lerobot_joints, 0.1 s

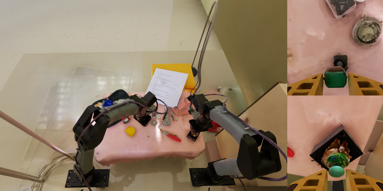R joints 13 82 52 -61 0 0, 216 -258 73, -1 0 -100, 23 -97 0, 17. L joints -45 114 82 -48 0 1, 291 27 41, 12 -11 -99, -71 -71 -1, 24. Camera -114 20 894, 57 1 -82, -1 -100 -1
{"right_j1.pos": 13.1, "right_j2.pos": 81.5, "right_j3.pos": 52.1, "right_j4.pos": -60.8, "right_j5.pos": 0.0, "right_j6.pos": 0.4, "right_grip.pos": 18, "left_j1.pos": -44.6, "left_j2.pos": 114.3, "left_j3.pos": 81.8, "left_j4.pos": -48.2, "left_j5.pos": -0.4, "left_j6.pos": 0.8, "left_grip.pos": 26}

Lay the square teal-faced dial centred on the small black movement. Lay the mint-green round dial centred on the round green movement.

{"right_j1.pos": 12.7, "right_j2.pos": 81.9, "right_j3.pos": 50.4, "right_j4.pos": -58.9, "right_j5.pos": 0.1, "right_j6.pos": -0.3, "right_grip.pos": 12, "left_j1.pos": -45.5, "left_j2.pos": 115.5, "left_j3.pos": 81.1, "left_j4.pos": -46.5, "left_j5.pos": -0.7, "left_j6.pos": -0.3, "left_grip.pos": 20}
